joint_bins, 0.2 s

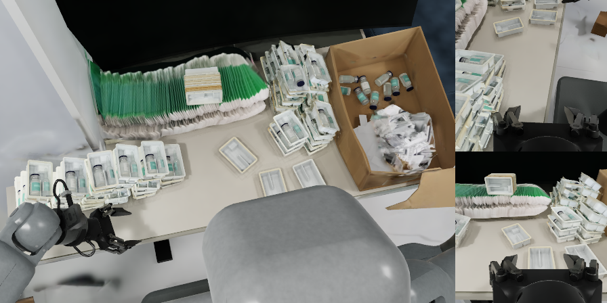R joints -40 30 -69 126 47 21 77, 335 -181 101, 87 1 -50, 1 -100 -1, 79. L joints 37 -19 22 -108 -23 19 46, 347 185 107, 10 -59 -80, -99 -17 0, 74. Camera -18 38 1350, 38 -9 -92, -23 -97 0

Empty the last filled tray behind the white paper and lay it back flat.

128 128 128 128 128 128 128 229 128 128 128 128 128 128 128 214
